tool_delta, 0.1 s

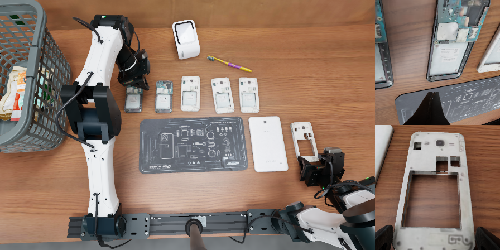R 412 763 135, -8 62 78, 100 3 7, 69. L -140 699 371, 35 91 -21, 93 -32 17, 0. Camera 783, 0 95 32, 100 0 0

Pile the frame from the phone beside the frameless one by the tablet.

R500500500500500500523 L501500480499506501500
